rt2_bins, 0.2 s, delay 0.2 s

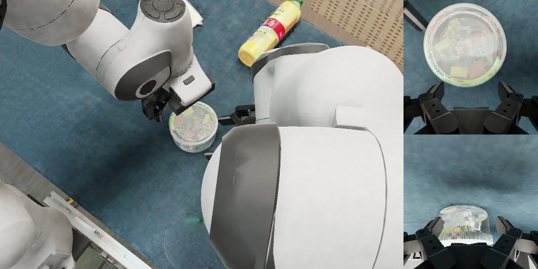R 386 79 37, -19 68 -71, -97 -26 1, 80. L 390 194 55, 1 1 -100, -96 27 0, 80. Camera 55 -116 902, 34 24 -91, 58 -82 0

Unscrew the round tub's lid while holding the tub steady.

0 128 131 128 128 128 128 15 128 125 128 128 128 128 15
